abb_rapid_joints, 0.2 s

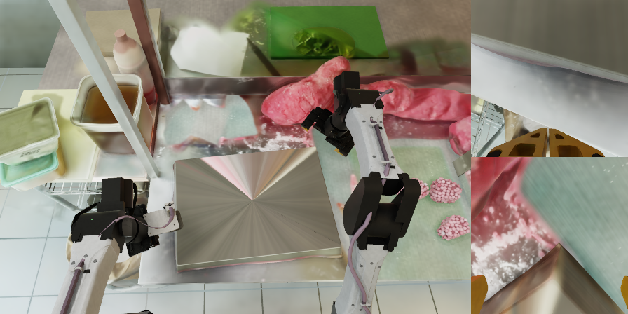R joints -4 133 123 -68 -3 34, 502 -251 89, 21 5 -98, -59 -79 -17, 94. L joints 4 72 48 -55 10 75, 236 219 93, 21 -15 -97, -93 -33 -15, 0. Camera 58 7 851, 45 0 -89, -1 -100 -1
T_ROB_R: MoveAbsJ [-3.8,133.1,122.8,-67.8,-3.3,34.2], vmax, fine, tool0;
T_ROB_R: g_MoveTo 94.0;
T_ROB_L: MoveAbsJ [4.3,71.6,48.3,-55.1,10.3,74.9], vmax, fine, tool0;
T_ROB_L: g_MoveTo 0.0;

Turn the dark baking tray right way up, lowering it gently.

T_ROB_R: MoveAbsJ [-3.2,137.1,127.2,-71.6,-4.7,36.0], vmax, fine, tool0;
T_ROB_L: MoveAbsJ [3.0,72.8,46.9,-53.5,11.2,77.6], vmax, fine, tool0;
